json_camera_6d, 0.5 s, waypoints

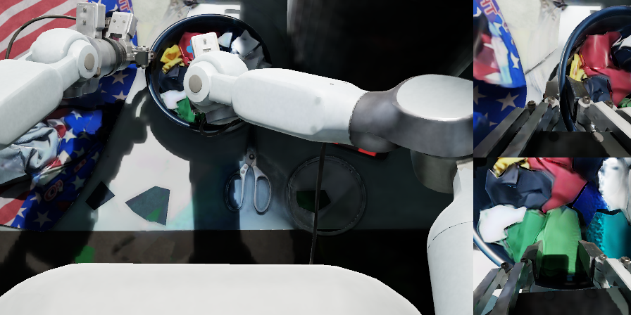R -47 -105 1175, -6 3 100, 97 -22 6, 44. L -173 -209 1195, 33 -18 93, 94 14 -31, 11. Camera 1174, 0 -29 -96
{"right": {"position": [-0.047, -0.105, 1.175], "rotation": [-0.219, -0.976, 0.017, 0.974, -0.218, 0.062], "gripper": 0.044}, "left": {"position": [-0.173, -0.209, 1.195], "rotation": [0.071, -0.974, -0.215, 0.941, 0.137, -0.310], "gripper": 0.011}}

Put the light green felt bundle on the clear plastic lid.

{"right": {"position": [-0.046, -0.104, 1.171], "rotation": [-0.217, -0.976, 0.021, 0.975, -0.216, 0.059], "gripper": 0.000}, "left": {"position": [-0.173, -0.209, 1.195], "rotation": [0.068, -0.975, -0.213, 0.940, 0.134, -0.314], "gripper": 0.000}}
